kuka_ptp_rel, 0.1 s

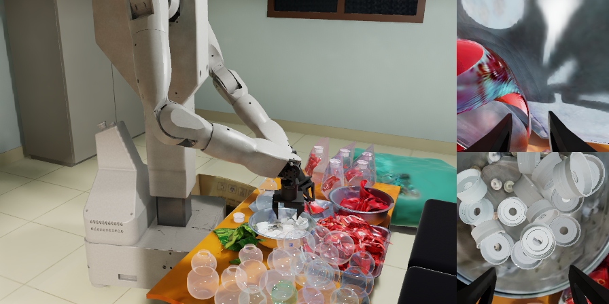R joints -16 -33 44 71 32 -13 61, 482 -215 122, -2 20 -98, 100 7 -1, 66. L joints 21 20 -59 -53 -79 -1 23, 564 94 50, 51 -17 -85, -45 78 -43, 33. Torso joints -444. Base. Camera 526 -1786 935, -15 93 -34, 99 16 0

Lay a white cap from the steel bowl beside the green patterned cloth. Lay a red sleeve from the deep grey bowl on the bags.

R: GRIP(65.5)
L: PTP_REL {A1 -0.15, A2 0.30, A3 0.00, A4 -1.11, A5 0.00, A6 0.26, A7 0.68}
L: GRIP(34.8)
